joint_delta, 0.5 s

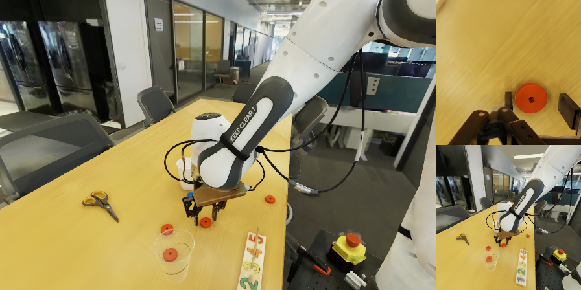R joints -1 11 11 -141 -5 152 38, 477 90 21, 0 1 -100, 42 91 1, 53. Camera 118 447 532, 60 -67 -44, -73 -68 4

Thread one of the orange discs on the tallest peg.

R502513496502480508509501
